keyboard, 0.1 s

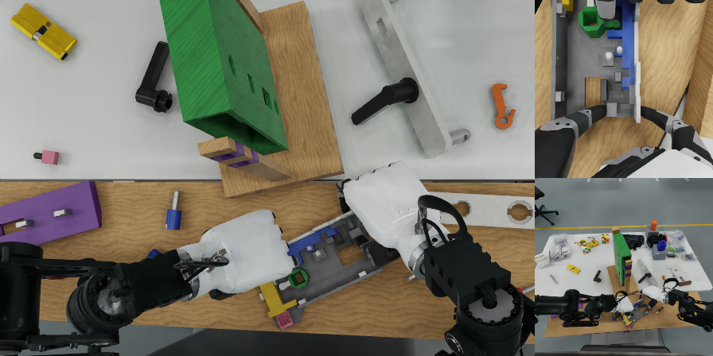R -70 835 12, -39 90 -18, -43 -1 90, 31, tips -3 110 204, -4 161 211, -13 120 143, -34 125 144, -52 130 146. L -182 834 -56, -6 96 -27, 90 17 40, 18, tips 11 116 205, 12 155 209, 20 119 144, 41 125 145, 59 131 146. Camera 859, -21 97 8, 98 21 0

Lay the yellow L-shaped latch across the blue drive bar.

R> x31 L> s1 x18
